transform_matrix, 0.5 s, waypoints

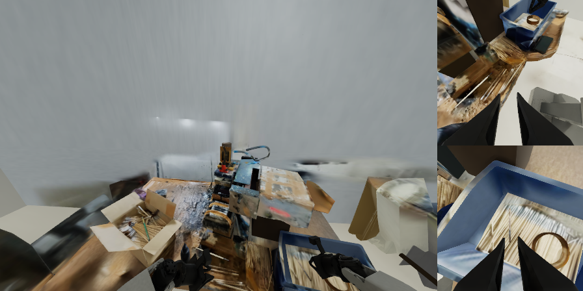R 518 -408 138, 54 11 -84, 19 -98 -1, 23. L 454 95 195, 30 -71 -64, -93 -37 -1, 30. Base. Camera 145 58 885, 94 0 -33, 0 -100 0
right matrix: 0.824 0.185 0.535 0.518 0.152 -0.983 0.106 -0.408 0.546 -0.006 -0.838 0.138; gripper: 0.023
left matrix: 0.228 -0.928 0.296 0.454 -0.596 -0.373 -0.711 0.095 0.770 -0.015 -0.638 0.195; gripper: 0.030
base: 0.000 0.000 0.000

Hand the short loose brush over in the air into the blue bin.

right matrix: 0.816 0.204 0.541 0.499 0.166 -0.979 0.120 -0.405 0.554 -0.008 -0.833 0.157; gripper: 0.024
left matrix: 0.227 -0.928 0.297 0.454 -0.596 -0.373 -0.711 0.095 0.770 -0.015 -0.638 0.195
